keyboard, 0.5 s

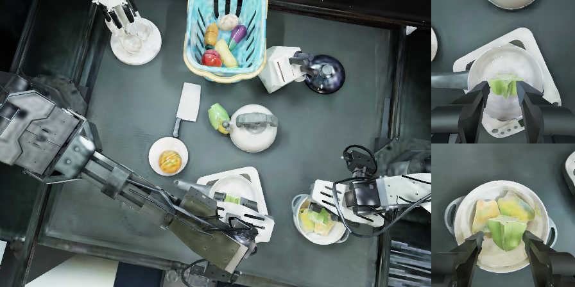R 252 666 -48, -11 98 -18, -92 -4 38, 51. L 39 617 -16, 5 96 27, 97 2 -24, 32. Camera 719, 0 99 17, 100 0 0

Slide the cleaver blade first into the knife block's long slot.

R> r57 w8 L> a91 r31 s7 k3 q14
